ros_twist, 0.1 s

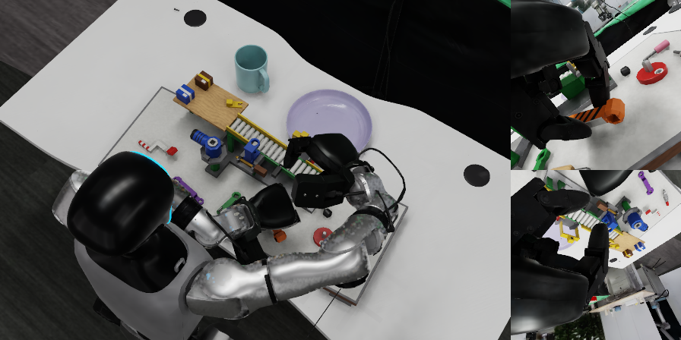R 296 -90 258, -33 50 -80, 43 83 35, 24, tips -9 69 131, -8 103 129, -48 45 62. L 268 -67 72, 26 25 -93, -67 74 1, 22, tips 6 -74 130, 7 -100 129, -40 -46 63. Camera -286 -384 1383, 42 27 -86, 55 -84 0

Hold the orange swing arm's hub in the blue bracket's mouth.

right_twist: {linear: {x: 0.000, y: 0.000, z: 0.000}, angular: {x: 0.00, y: 0.00, z: 0.00}}
right_gripper: {position: 0.022}
right_thumb: {thumb_x: 0.000, thumb_y: 0.000, thumb_z: 0.000}
right_index: {index_x: 0.000, index_y: 0.000, index_z: 0.000}
right_middle: {middle_x: 0.000, middle_y: 0.000, middle_z: 0.000}
left_twist: {linear: {x: 0.002, y: 0.024, z: 0.056}, angular: {x: 0.10, y: -0.43, z: -0.55}}
left_gripper: {position: 0.000}
left_thumb: {thumb_x: 0.000, thumb_y: 0.000, thumb_z: 0.000}
left_index: {index_x: 0.000, index_y: 0.000, index_z: 0.000}
left_middle: {middle_x: 0.000, middle_y: 0.000, middle_z: 0.000}
